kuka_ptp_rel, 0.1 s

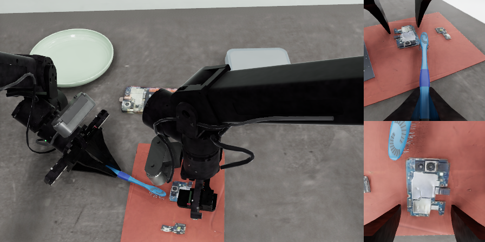R joints 50 114 81 -58 3 -27, 242 -39 16, -2 -4 -100, 97 -24 -2, 55. L joints -7 129 86 -80 55 133, 291 121 30, -46 -75 -47, -85 52 -1, 10. Camera -75 21 612, 63 -5 -78, -7 -100 0

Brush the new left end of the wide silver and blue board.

R: GRIP(55.7)
L: PTP_REL {A1 0.04, A2 0.20, A3 0.16, A4 -0.27, A5 -0.08, A6 0.08}
L: GRIP(0.0)
